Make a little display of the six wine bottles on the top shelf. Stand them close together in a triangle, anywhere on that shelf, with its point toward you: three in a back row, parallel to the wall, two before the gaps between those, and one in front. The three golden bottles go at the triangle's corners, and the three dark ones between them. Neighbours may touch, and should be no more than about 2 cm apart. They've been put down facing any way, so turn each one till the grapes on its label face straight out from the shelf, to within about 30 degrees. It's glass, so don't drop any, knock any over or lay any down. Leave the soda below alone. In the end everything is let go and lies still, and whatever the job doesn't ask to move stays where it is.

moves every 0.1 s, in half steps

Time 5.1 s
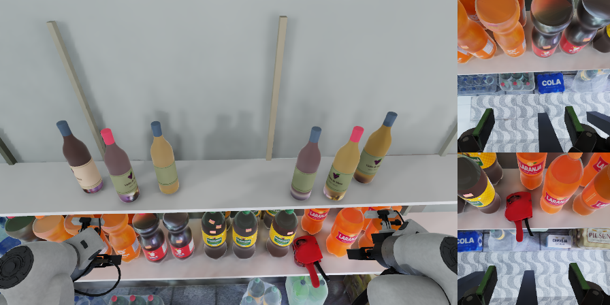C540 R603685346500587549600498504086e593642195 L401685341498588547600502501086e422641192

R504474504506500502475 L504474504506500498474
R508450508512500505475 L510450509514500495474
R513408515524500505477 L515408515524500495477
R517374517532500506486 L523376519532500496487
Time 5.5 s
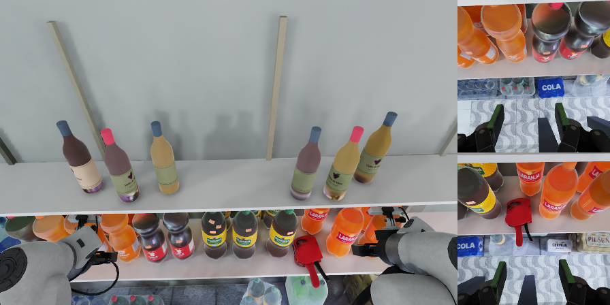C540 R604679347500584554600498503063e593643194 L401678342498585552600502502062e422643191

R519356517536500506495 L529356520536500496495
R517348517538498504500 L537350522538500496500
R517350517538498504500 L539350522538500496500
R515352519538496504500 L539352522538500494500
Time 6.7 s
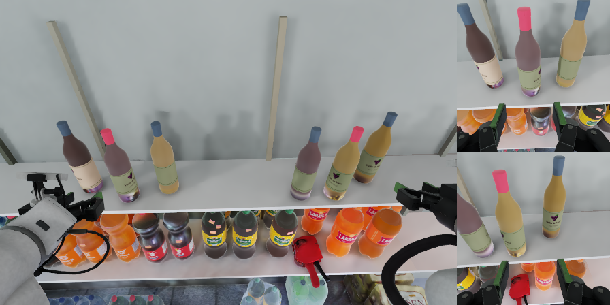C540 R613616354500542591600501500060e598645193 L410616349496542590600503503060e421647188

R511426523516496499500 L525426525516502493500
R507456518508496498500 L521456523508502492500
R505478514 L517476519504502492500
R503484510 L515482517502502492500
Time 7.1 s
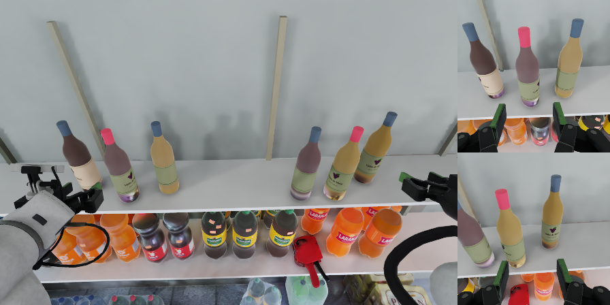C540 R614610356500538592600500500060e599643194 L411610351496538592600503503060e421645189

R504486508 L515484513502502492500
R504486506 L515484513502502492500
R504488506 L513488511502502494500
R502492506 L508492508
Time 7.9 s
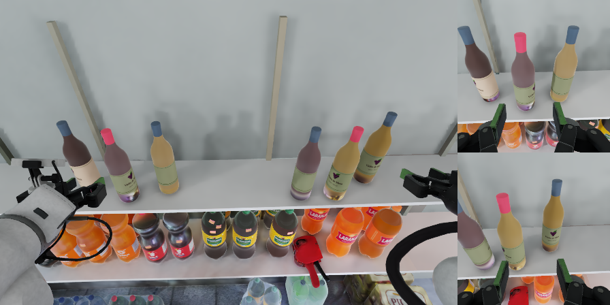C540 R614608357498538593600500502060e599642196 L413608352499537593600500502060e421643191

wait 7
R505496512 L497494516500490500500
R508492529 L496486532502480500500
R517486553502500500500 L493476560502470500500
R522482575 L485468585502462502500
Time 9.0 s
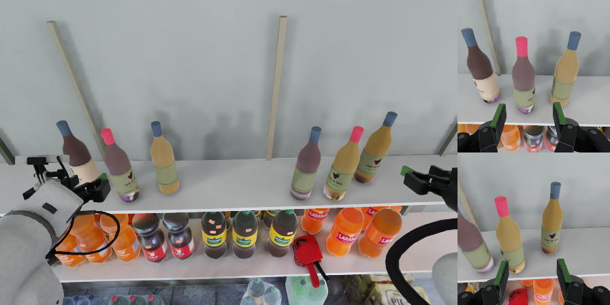C540 R615607360498536593600500502060e600640198 L415606355493535593600498508060e425641193

R525478592502500500500 L480464603502458504500
R520482577 L477470589502466504500
R521480581 L475470591502468504500
R521478581502500500500 L475468591502466504500
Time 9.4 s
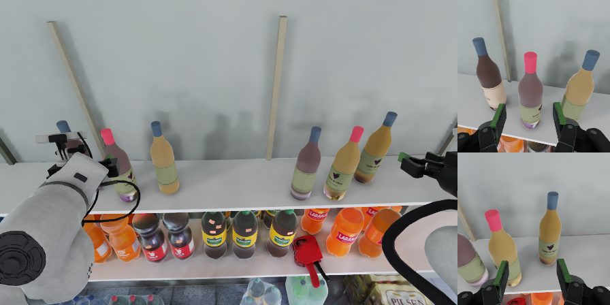C540 R619605371498535594600500502060e603633206 L414603367478534591597498524060e438634205

R525476588 L477464597504464506500
R520480573 L479470581502470506500
R522482577502500498500 L479474585502468506500
R523480583 L477474589504466504500
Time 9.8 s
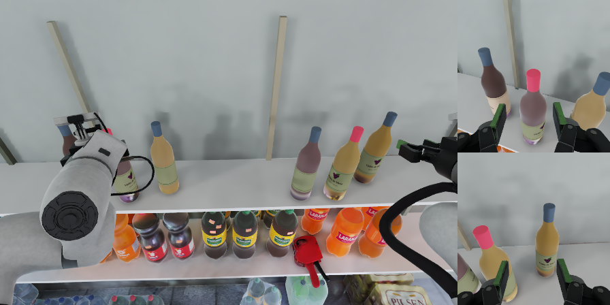C540 R622603381498534594600501502060e605627215 L413600379464532588592499538060e448630217

R525478592504500498500 L477472597504462504500
R526480600 L477476587504462504500
R528480606504500498500 L476480573502466504500
R526482606 L475484555500468504500
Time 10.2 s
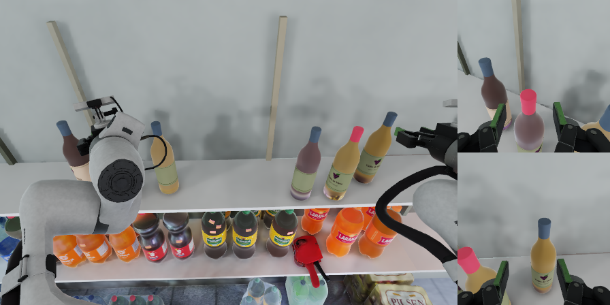C540 R626601393498532595600501502060e607622226 L413598391451529582586498552060e456628231

R526482600504500498500 L478486531498478504500
R523484589 L481488515498484502500
R520484575 L482490505498490502500
R515486563 L482494503496492502500
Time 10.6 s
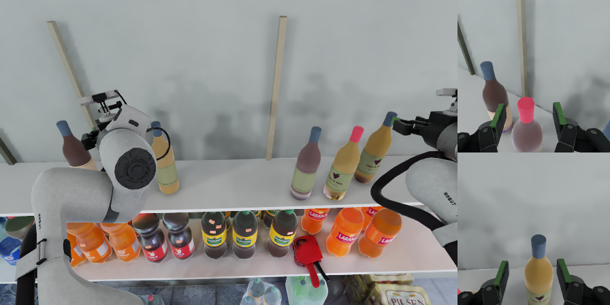C540 R629601405498531595600501502060e609619237 L413596394447528580583498556060e458628236

R511486551 L480498503496492502500
R508486540502500500500 L480500503496492502500
R506488534 L484500505498494502500
R506490528 L492500506
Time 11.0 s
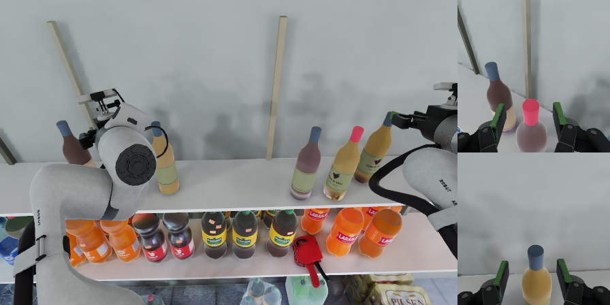C540 R631600410498531595600501502060e609618243 L411596394444529578581499559060e458628237

R506492528 L498500504
R505494526502500498500
R504494528
R503494524
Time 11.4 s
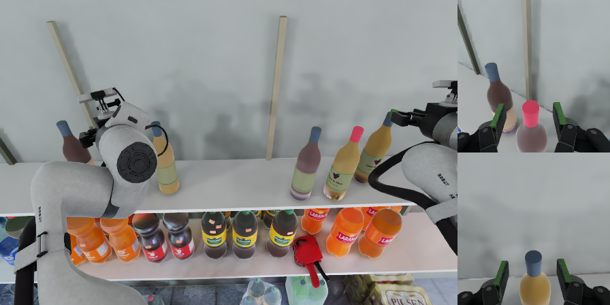C540 R632599413498530595600500502060e609617245 L410596394444529577581500559060e458627238

R501494518
R501494514
R499494510
R500496508
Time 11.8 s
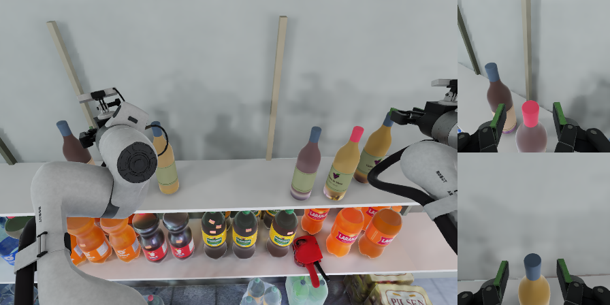C540 R632599414499530595600500501060e609617247 L410596394444529577581500559060e458627238

R500496506
R500498506
R500498504
hold
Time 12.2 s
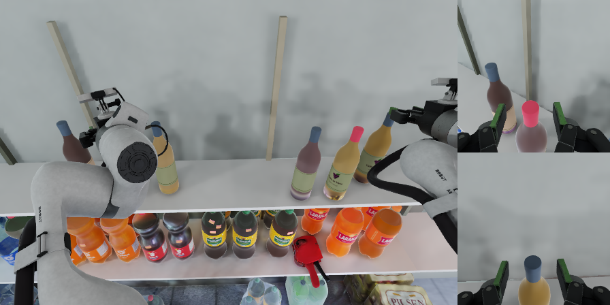C540 R632599415499530596600500502060e609617248 L410596394444529577581500559060e458627238

hold
hold
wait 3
R499516510496498500500 L494516506496500498500
R499532520492498500500 L487532515492500496500
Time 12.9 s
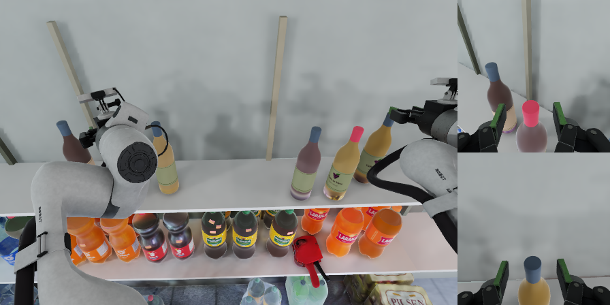C540 R632599416498530595600500502060e608617248 L410597394443530577581500559060e458627238

R498546532488500499500 L481546525488500493500
R498550536484500499500 L478552533488502491500
R498542530486500499500 L480544533490502491500
R499534526488500501500 L482538531490504491500
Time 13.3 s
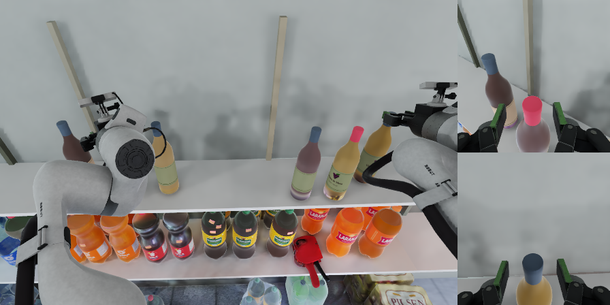C540 R632606420499535594600500502060e607616252 L407603397444535575580500560060e456626240

R501528520488500501500 L487532525492504494500
R501524516490498501500 L491526524492504494500
R501520514490498499500 L495522522492504496500
R499520512492500500500 L495520520494504496500
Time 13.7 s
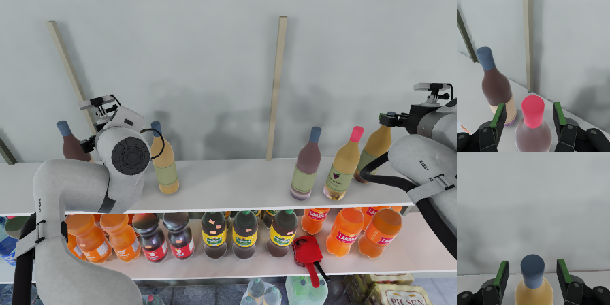C540 R632609423499538592600500502060e606616256 L406607399445539574580500560060e454625242

R500516508492500500500 L497514518494504496500
R500516508492500502500 L497512518494502496500
R502516508492500502500 L497514518494502496500
R502516506494500502500 L497510518496504498500
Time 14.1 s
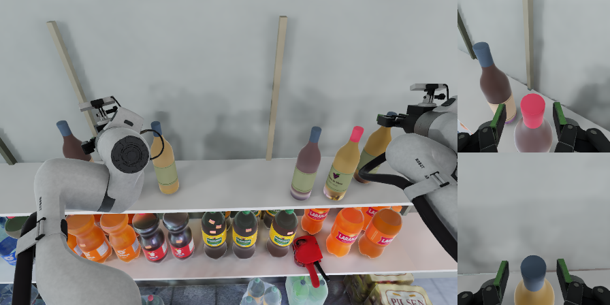C540 R632611425499540592600499502060e605616257 L405610400445541573580500560060e454624242

R502512504494500502500 L499506518
R500510502 L499502516
R500506500 L499498514
R500506498 L499498512
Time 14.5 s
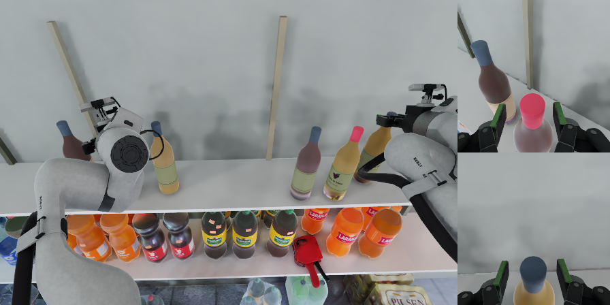C540 R632612425499541591600499501060e605616258 L405610400445541573580500560060e453624243

R500506498 L501496512
R500506498 L501496512
R502504498 L501496510
L500498508
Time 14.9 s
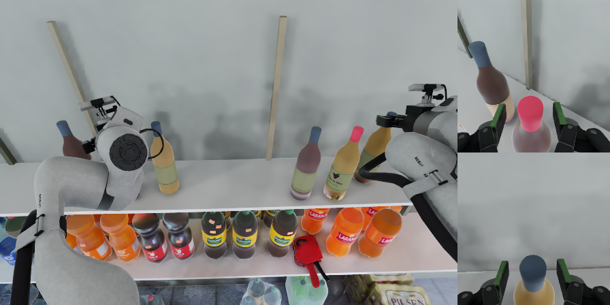C540 R632612425498542591600500502060e605616258 L405610402446542573580500559060e452624244

L500498504
hold
hold
hold
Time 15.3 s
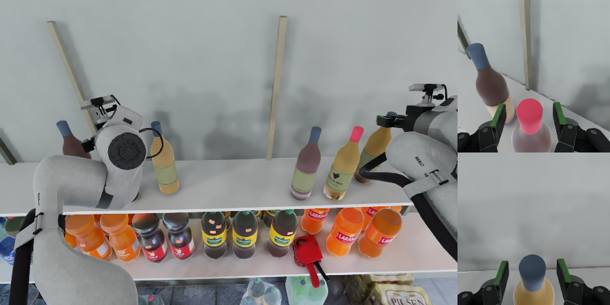C540 R632613425498543590600500502060e605616258 L404610402447542573581500559060e452623244

hold
hold
hold
L502502498500500498460
L500500498500498498460
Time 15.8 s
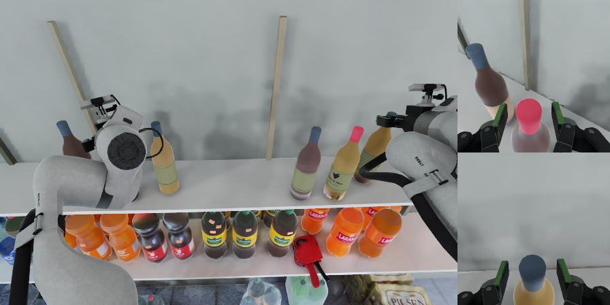C540 R632613425498543590600500502060e605616258 L405610402447542574581500558057e452623244

L500500498500498500460
L500500498500498500460
L500498498500498500461
L500498498500498500471
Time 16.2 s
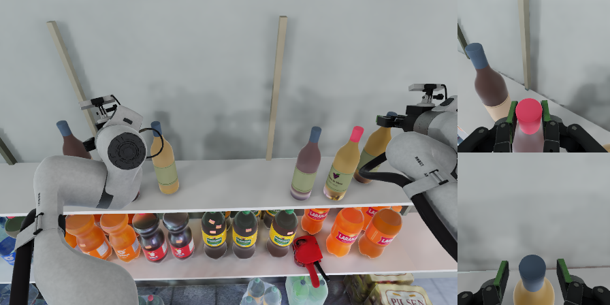C540 R632613425498543590600500502060e605616258 L405610402447542574581500558030e452623244

L500498498500498500471
L500498498500498500471
L500474498
L498450496
L509436488500510500490
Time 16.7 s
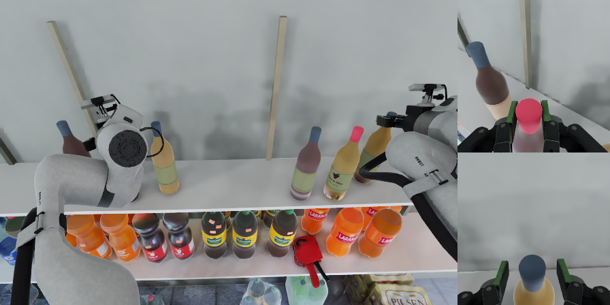C540 R632613425498543590600500502060e605616258 L405610402447544572580500559030e452623244

L519424485502522500490
L544418470506536502490
L561418455508544502490
L559428455508542502490
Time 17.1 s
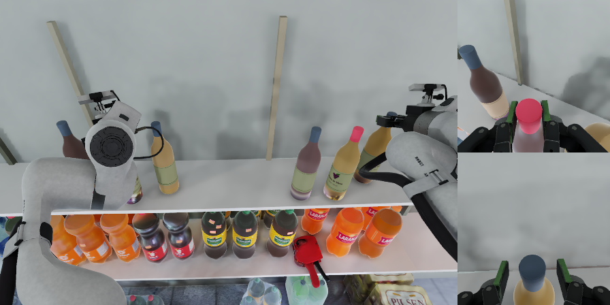C540 R632613425498543590600500502060e605616258 L411606398458547578588500547030e448622239

L565442452510542503490
L569452448510542505490
L567456448512538505490
L575456450514540505490
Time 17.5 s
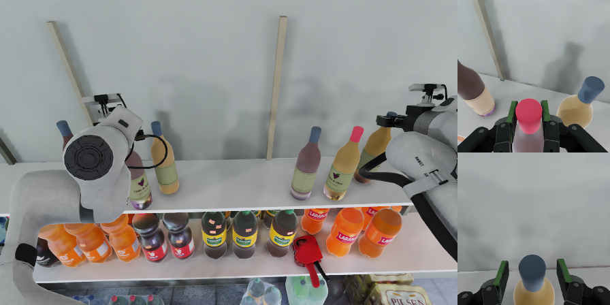C540 R632613425498543590600500502060e605616258 L422605392474549583596500530030e443622230

L581454454516542505490
L576454460516540503490
L580454470516540501490
L583454481516542501490
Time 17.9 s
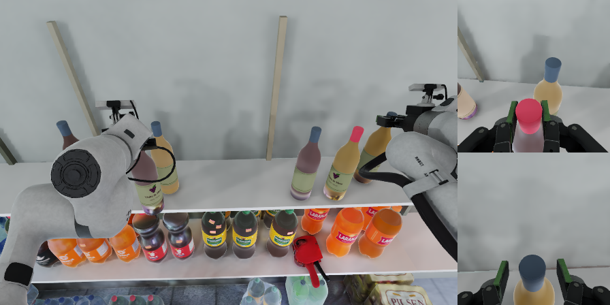C540 R632613425498543590600500502060e605616258 L435605387491549587599500511030e437623224

L579454488516540501490
L582454501516540499490
L585454513516542499490
L579452522516540497490
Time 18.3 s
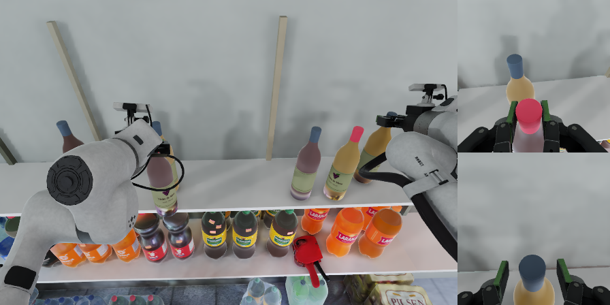C540 R632613425498543590600500502060e605616258 L449605386507548587600500492030e431622222

L580452537516542497490
L582450547514542497490
L577446550514540497490
L581442561514542495490
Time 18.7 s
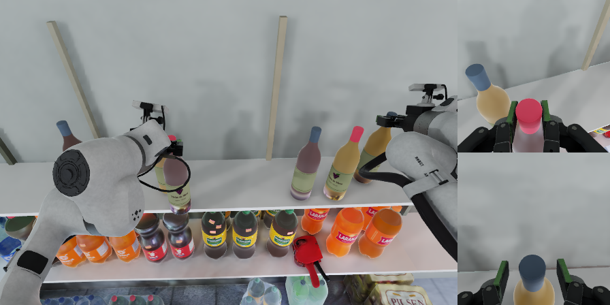C540 R632613425498543590600500502060e605616258 L460607389524549584596500472030e424619228

L584438567514542495490
L578438566514540495490
L580438573514534495490
L580438577514532495490
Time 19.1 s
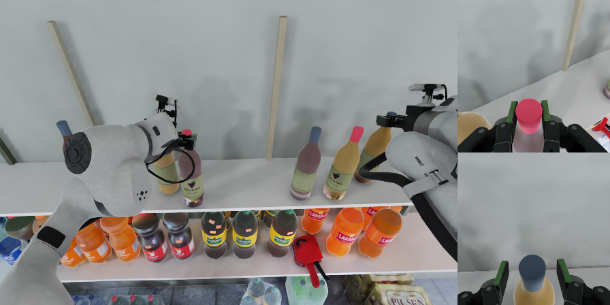C540 R632613425498543590600500502060e605616258 L470607396538548579590499457030e420616237

L576438572514526495490
L578440574514518493490
L580440577512510495490
L574440572512506495490
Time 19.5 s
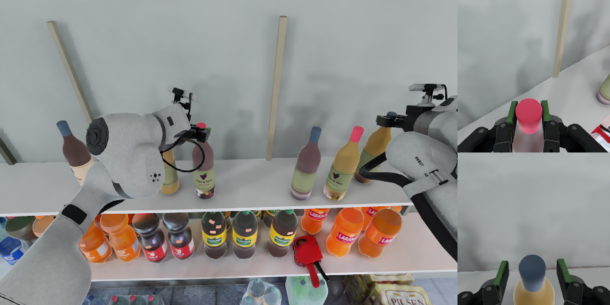C540 R632613425498543590600500502060e605616258 L480608404546548574585499448030e420615249

L578438574514504495490
L580438579514500495490
L576438574512498493490
L580440577512496493490
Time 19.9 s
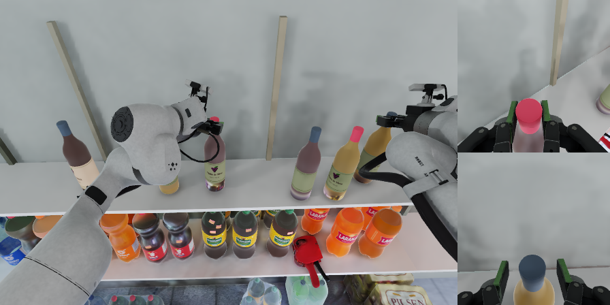C540 R632613425498543590600500502060e605616258 L489608413548548573584500445030e423615261

L584440579512496493490
L580438575512496493490
L584444575513496491490
L588450573513498491490
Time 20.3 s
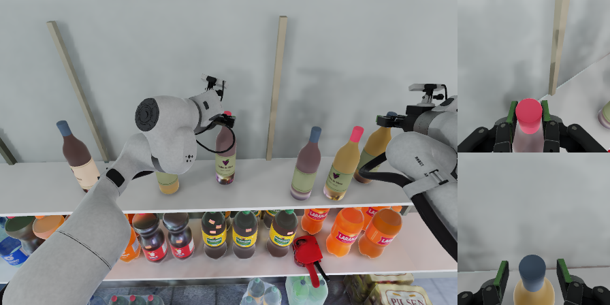C540 R632613425498543590600500502060e605616258 L499608422548548573584500446030e425618273

L584454569513498491490
L583456561512498493490
L575456552512498493490
L568454544512498493490
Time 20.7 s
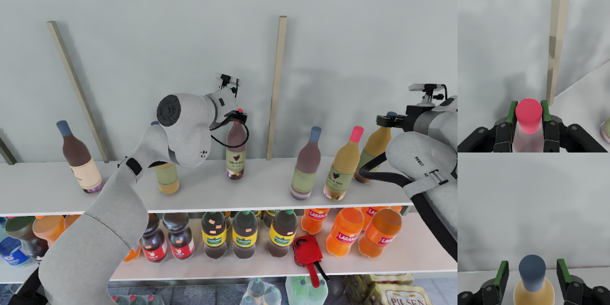C540 R632613425498543590600500502060e605616258 L510610431548548573584499445030e429623285

L558452535512496493490
L549452527512496495490
L539450518512496495490
L533454514510496495490
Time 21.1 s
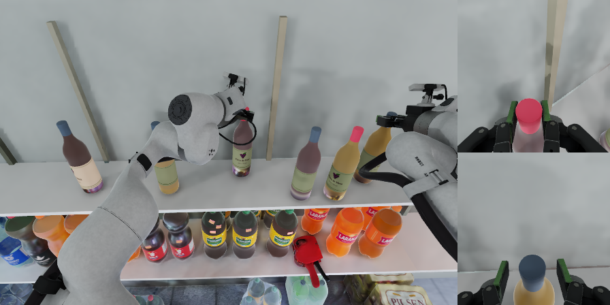C540 R632613425498543590600500502060e605616258 L515611435549547574584499445030e432626291

L530456510510496495490
L530458510510496497490
L532460508510498497490
L532464508510498497490
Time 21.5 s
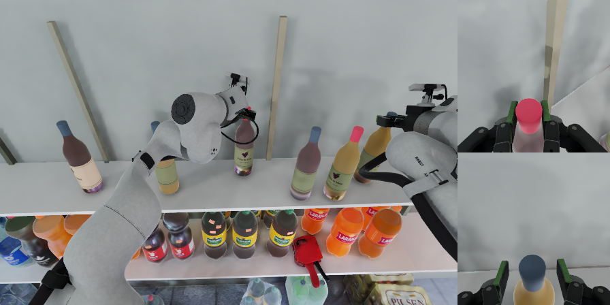C540 R632613425498543590600500502060e605616258 L516611436549547574584498445030e433627293

L530464506510498497490
L526464503510496497490
L524464501510496497490
L522464501510496497490
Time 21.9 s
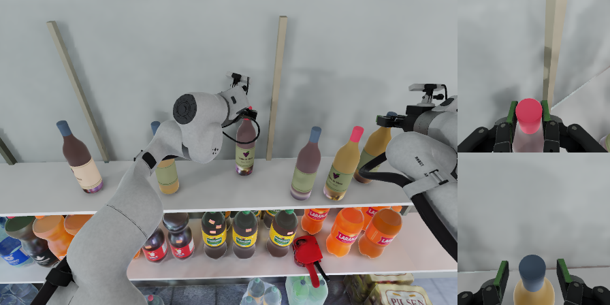C540 R632613425498543590600500502060e605616258 L517611436549546574584498445030e434628294

L520464501510496497490
L520464501510496497490
L520464499510498497490
L514468501508498496490
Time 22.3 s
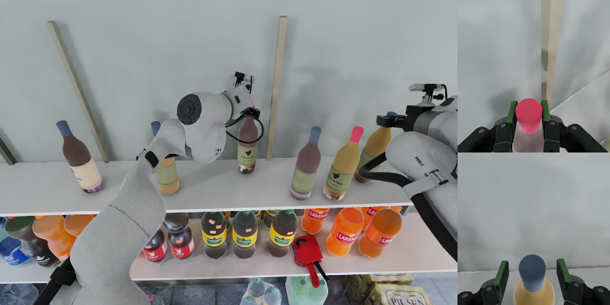C540 R632613425498543590600500502060e605616258 L520609436548545575584499446030e435629294

L506476502506500498490
L498488504
L494498506
L494504504
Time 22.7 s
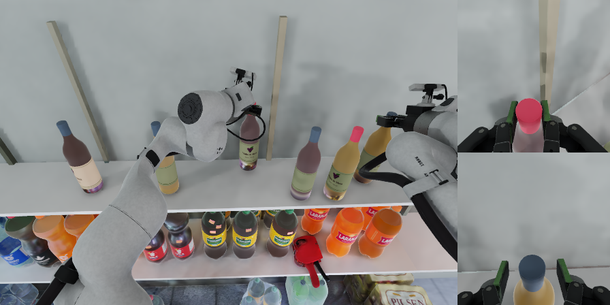C540 R632612425498543590600500502060e605616258 L520606437548543576585499447030e436629295

L498504502
hold
hold
hold
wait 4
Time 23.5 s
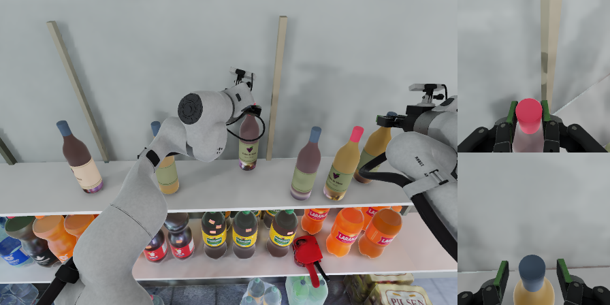C540 R632612425498543590600500502060e605616258 L520607437548543576585500447030e436629295

hold
hold
hold
L496500498
L496500498
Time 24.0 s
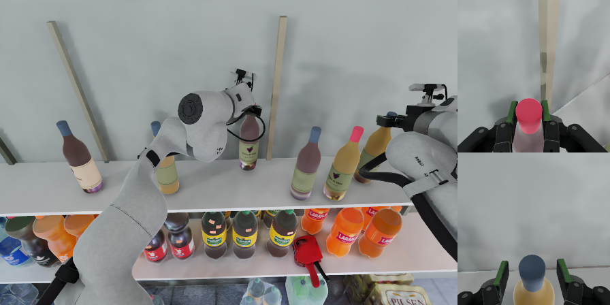C540 R632612425498543590600500502060e605616258 L520607437549543576584500446030e436629295

hold
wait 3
L504502496
L510502497
L520508497
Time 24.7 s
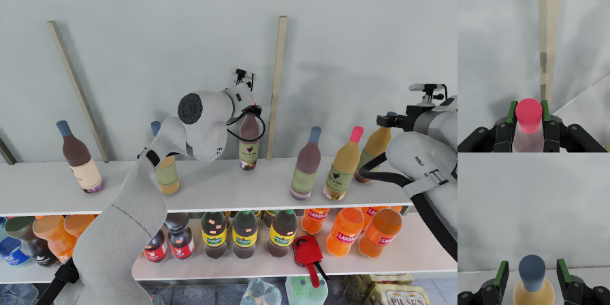C540 R632612425498543590600500502060e605616258 L520607437549542576584500446030e436629295

L528514500
L530516502
L530520504
L528522506
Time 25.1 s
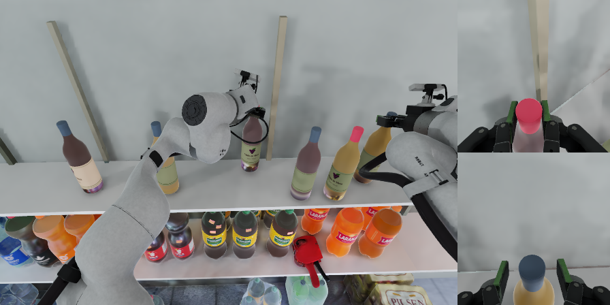C540 R632612425498543590600500502060e605616258 L523608436549543576583501445030e436630295

L522518509
L516518509500494496490
L510518509500494496490
L508520508500494496490
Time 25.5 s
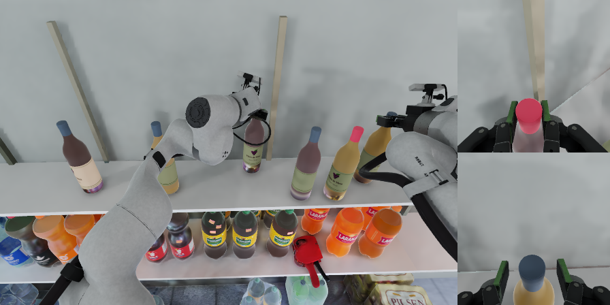C540 R632612425498543590600500502060e605616258 L525610436549543575583501445030e437630295

L506524508498494496490
L504522506498494496490
L502516506500496496490
L502512504
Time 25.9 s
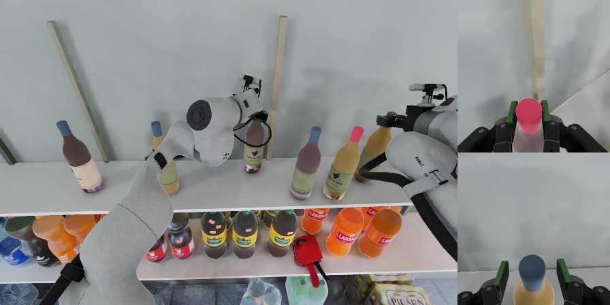C540 R632612425498543590600500502060e605616258 L526611436550542576583501445030e437630295

L500512504
L500512504
L500512502
L498512502
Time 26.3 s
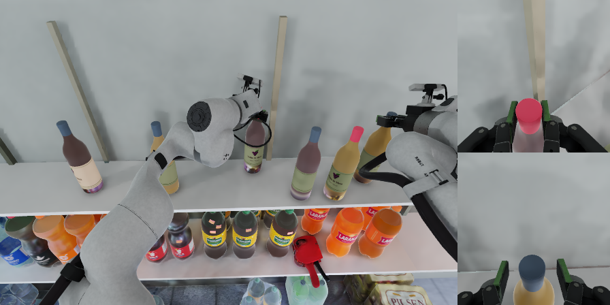C540 R632612425498543590600500502060e605616258 L526611437550541576584501445030e437630295

L500512500
L502512498
L502512496
L502512496
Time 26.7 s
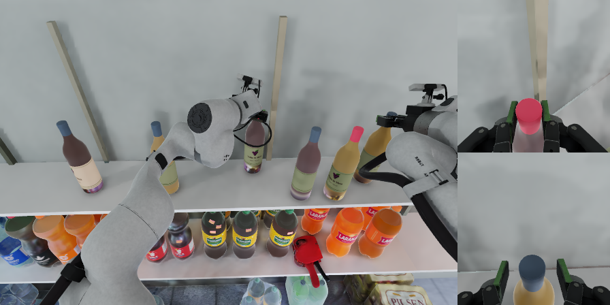C540 R632612425498543590600500502060e605616258 L525611437549541577584500446030e437630295

L502512496
L502512496
L502512498
R498500500500500500460 L502512498496500502531
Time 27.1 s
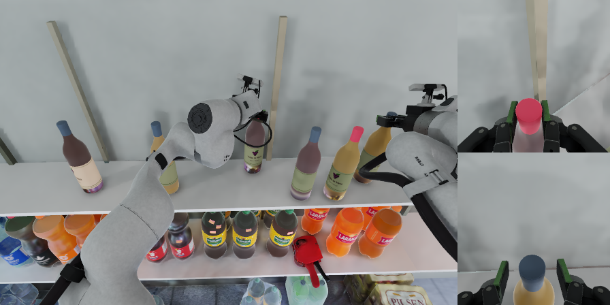C540 R632612425498543590600500502060e605616258 L525611437549541577584500446030e437630295

R498500500500500500460 L502510498496500502531
R500500500500500500460 L502510498496500502530
R500500500500500500460 L500510500496500504523
R500500500500500500461 L498514504496500504514
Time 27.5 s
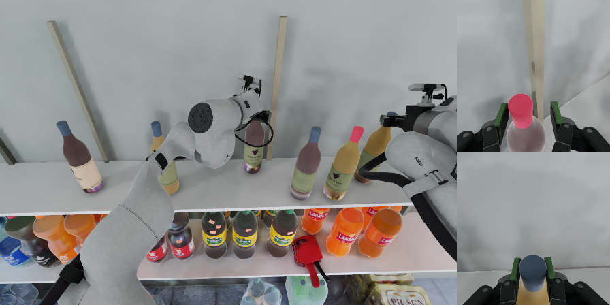C540 R632612425498543590600500502029e605616258 L526610436549541577584499446057e437630294

R500500500500500500471 L496512506496500504506
R500498500500500500472 L484486493504500500500
R500498500500500500472 L475462477510498495500
R500498500500500500472 L466442464515498491500
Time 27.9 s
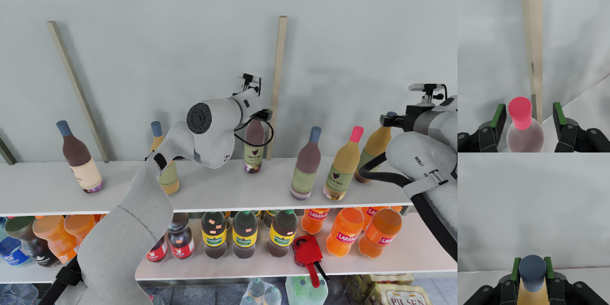C540 R632612425498543591600500502029e605616258 L526608435550539578584500446060e437629294

R500474500 L450440461515490491500
R500450500 L436444464514480493500
R488438503 L417466481510466495500
R476424507 L406486495506456498500
